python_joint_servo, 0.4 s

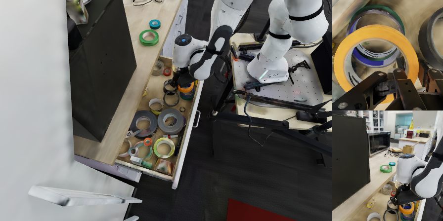R joints 29 27 -11 -140 20 167 54, 454 112 -76, 0 0 -100, 82 57 0, 19. Camera 479 715 798, 4 -45 -89, -100 -8 0
arm.servo_j([0.500, 0.478, -0.197, -2.439, 0.345, 2.908, 0.947])
arm.gripper.move(0.019)

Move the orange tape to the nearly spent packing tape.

arm.servo_j([0.480, 0.497, -0.179, -2.436, 0.358, 2.927, 0.932])
arm.gripper.move(0.000)
